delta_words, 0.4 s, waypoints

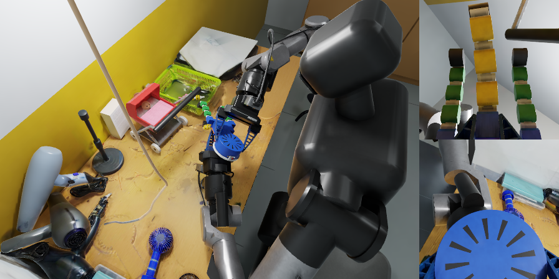R 64 625 447, -36 41 -84, -91 -37 20, 84. L 21 676 528, -4 -26 97, -88 -46 -16, 18. Camera 866, 0 81 59, 100 0 0

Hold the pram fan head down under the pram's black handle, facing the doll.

R left 1 away 1 tipaway 0 close 41 L right 0 tipaway 0 open 17
